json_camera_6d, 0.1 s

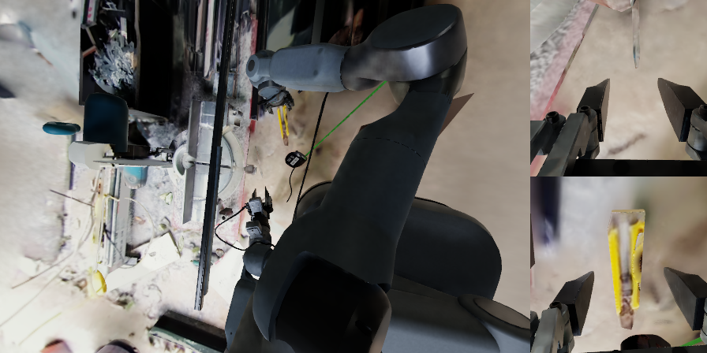R 60 -248 874, 20 8 98, 97 -15 -18, 61. L -18 52 918, -1 -70 72, 96 -21 -19, 40. Camera 954, -17 9 -98
{"right": {"position": [0.060, -0.248, 0.874], "rotation": [-0.128, -0.986, 0.106, 0.972, -0.146, -0.184], "gripper": 0.061}, "left": {"position": [-0.018, 0.052, 0.918], "rotation": [-0.283, -0.687, -0.669, 0.959, -0.211, -0.189], "gripper": 0.040}}

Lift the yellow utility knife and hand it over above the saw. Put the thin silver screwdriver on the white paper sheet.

{"right": {"position": [0.060, -0.248, 0.874], "rotation": [-0.129, -0.986, 0.106, 0.972, -0.147, -0.185], "gripper": 0.062}, "left": {"position": [-0.013, 0.027, 0.918], "rotation": [-0.282, -0.687, -0.669, 0.959, -0.214, -0.185], "gripper": 0.040}}
